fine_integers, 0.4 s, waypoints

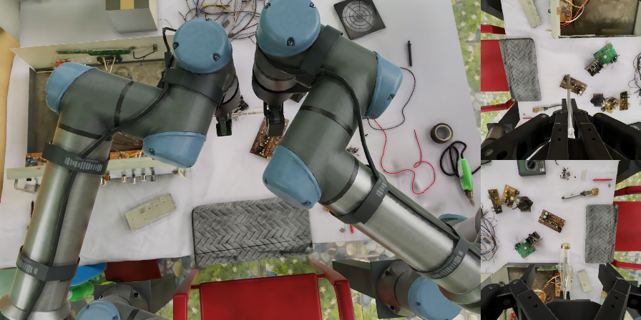R 426 -25 465, 0 0 -100, -100 0 0, 88. L 426 61 428, 0 -6 -100, 100 0 0, 7. Camera 171 52 1222, 20 -2 -98, -8 -100 0
42622,-2494,46520,-22204,22193,34,8760,42625,6103,42804,21873,21890,-699,659

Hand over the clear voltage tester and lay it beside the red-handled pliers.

42622,-2549,46564,-22200,22189,50,8759,44216,19419,40302,18526,24745,-602,23
